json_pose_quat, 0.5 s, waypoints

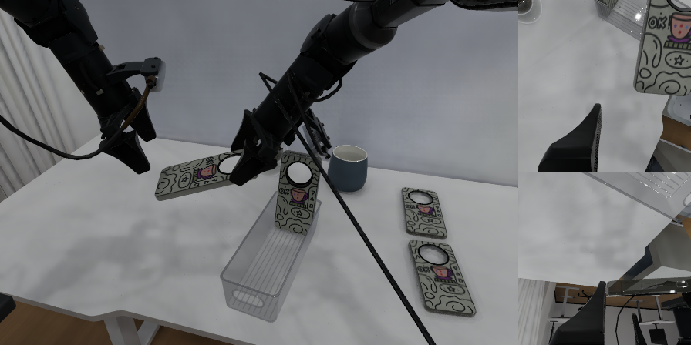R 315 63 220, -13 57 -81, -96 -28 -4, 80. L 301 219 231, 15 -34 -93, -92 -39 0, 97. Camera -158 -91 516, 82 21 -54, 25 -97 0
{"right": {"position": [0.315, 0.063, 0.220], "rotation": [0.199, -0.765, 0.567, 0.234], "gripper": 0.080}, "left": {"position": [0.301, 0.219, 0.231], "rotation": [0.104, 0.819, -0.541, 0.157], "gripper": 0.097}}

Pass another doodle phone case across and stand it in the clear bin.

{"right": {"position": [0.350, 0.014, 0.239], "rotation": [0.102, -0.938, 0.328, -0.038], "gripper": 0.068}, "left": {"position": [0.308, 0.251, 0.234], "rotation": [0.091, 0.847, -0.499, 0.160], "gripper": 0.098}}
